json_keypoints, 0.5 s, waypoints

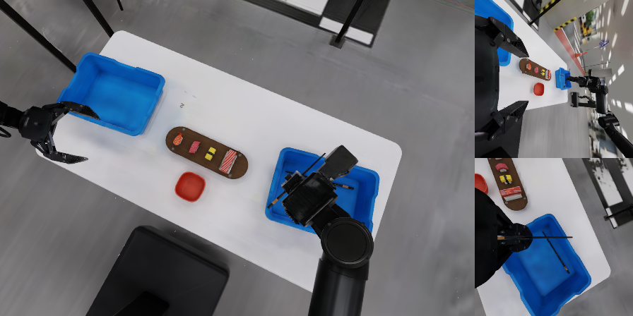R 543 -310 135, 27 0 -96, -35 -93 -10, 5. L 414 216 217, 24 -87 -44, -97 -21 -11, 104. Camera 393 -204 820, 21 11 -97, 42 -91 -1
{"right": {"points": [509.9, -309.8, 250.9, 546.9, -298.3, 136.6, 538.2, -321.4, 134.2]}, "left": {"points": [385.0, 319.5, 269.3, 353.5, 202.3, 209.8, 474.1, 228.7, 223.7]}}

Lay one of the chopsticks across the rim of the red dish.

{"right": {"points": [473.9, -226.8, 242.3, 503.7, -211.9, 126.6, 508.5, -231.3, 127.0]}, "left": {"points": [384.9, 319.7, 269.3, 353.5, 202.5, 210.0, 474.1, 228.9, 223.8]}}
